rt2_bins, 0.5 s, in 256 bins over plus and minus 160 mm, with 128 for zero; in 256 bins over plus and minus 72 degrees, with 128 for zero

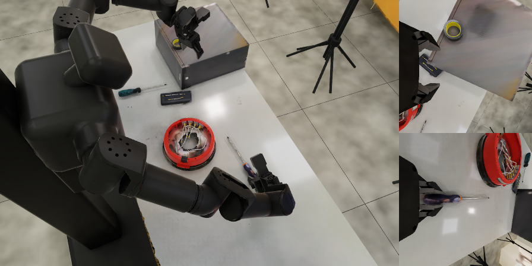R 493 -206 25, 6 58 -81, 99 4 11, 30. L 455 388 219, 15 6 -99, 46 -89 1, 84. Camera 81 -566 1189, 21 48 -85, 92 -39 0

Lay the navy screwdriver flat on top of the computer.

0 124 150 180 127 128 109 255 141 19 114 123 138 141 80
